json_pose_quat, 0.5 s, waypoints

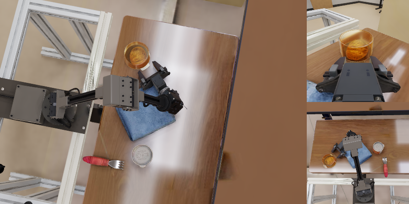R 231 172 17, -64 69 -33, 73 68 0, 47. Camera 291 -103 1170, -2 15 -99, 99 16 0
{"arm": {"position": [0.231, 0.172, 0.017], "rotation": [0.530, -0.326, -0.747, -0.234], "gripper": 0.047}}

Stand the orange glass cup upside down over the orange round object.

{"arm": {"position": [0.258, 0.142, 0.082], "rotation": [0.473, -0.340, -0.785, -0.211], "gripper": 0.048}}
